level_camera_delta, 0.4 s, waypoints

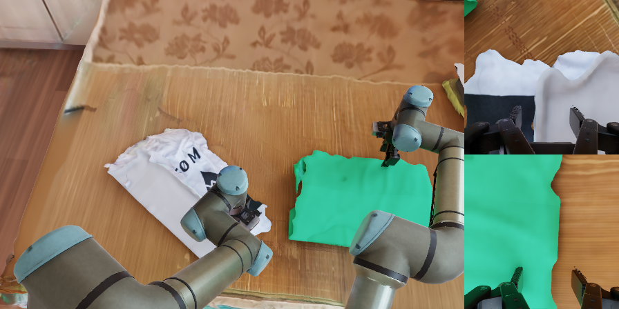R 538 1206 691, -1 100 -8, 11 8 99, 60. L -3 1162 426, -1 100 0, -67 -1 -74, 60. Camera 1257, 0 86 50, 100 0 0

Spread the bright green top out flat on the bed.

R502504500500500500499 L500505500500500500499
